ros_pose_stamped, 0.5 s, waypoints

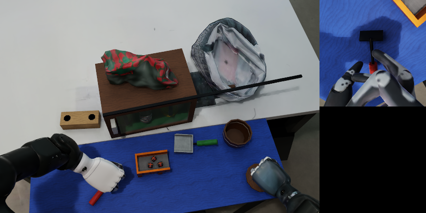R 341 -307 41, 4 6 -100, 72 69 7, 18, tips -74 90 151, -80 132 160, -83 101 130, -110 121 131, -97 103 84. L 386 163 45, 2 16 -99, -73 -68 -12, 32, tips 65 94 155, 69 148 160, 74 111 130, 101 133 132, 88 112 84. Camera 140 38 957, 46 -5 -89, -11 -99 0
right_pose: {position: {x: 0.3407, y: -0.3074, z: 0.0408}, orientation: {x: 0.390, y: 0.920, z: 0.035, w: 0.009}}
right_gripper: {position: 0.0178}
right_thumb: {thumb_x: -0.0741, thumb_y: 0.0904, thumb_z: 0.1508}
right_index: {index_x: -0.0800, index_y: 0.1324, index_z: 0.1599}
right_middle: {middle_x: -0.0828, middle_y: 0.1013, middle_z: 0.1297}
right_ring: {ring_x: -0.1103, ring_y: 0.1209, ring_z: 0.1308}
right_little: {little_x: -0.0965, little_y: 0.1033, little_z: 0.0844}
left_pose: {position: {x: 0.3864, y: 0.1627, z: 0.0450}, orientation: {x: -0.916, y: 0.394, z: 0.024, w: 0.078}}
left_gripper: {position: 0.0319}
left_thumb: {thumb_x: 0.0655, thumb_y: 0.0945, thumb_z: 0.1550}
left_index: {index_x: 0.0695, index_y: 0.1480, index_z: 0.1601}
left_middle: {middle_x: 0.0738, middle_y: 0.1108, middle_z: 0.1300}
left_ring: {ring_x: 0.1013, ring_y: 0.1330, ring_z: 0.1324}
left_little: {little_x: 0.0885, little_y: 0.1119, little_z: 0.0838}

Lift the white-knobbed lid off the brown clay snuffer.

right_pose: {position: {x: 0.3401, y: -0.3051, z: 0.0311}, orientation: {x: 0.388, y: 0.921, z: 0.038, w: 0.008}}
right_gripper: {position: 0.0353}
right_thumb: {thumb_x: -0.0743, thumb_y: 0.0881, thumb_z: 0.1514}
right_index: {index_x: -0.0807, index_y: 0.1369, index_z: 0.1610}
right_middle: {middle_x: -0.0828, middle_y: 0.1013, middle_z: 0.1296}
left_pose: {position: {x: 0.3865, y: 0.1625, z: 0.0451}, orientation: {x: -0.914, y: 0.396, z: 0.026, w: 0.081}}
left_gripper: {position: 0.0313}
left_thumb: {thumb_x: 0.0655, thumb_y: 0.0944, thumb_z: 0.1550}
left_middle: {middle_x: 0.0737, middle_y: 0.1107, middle_z: 0.1299}
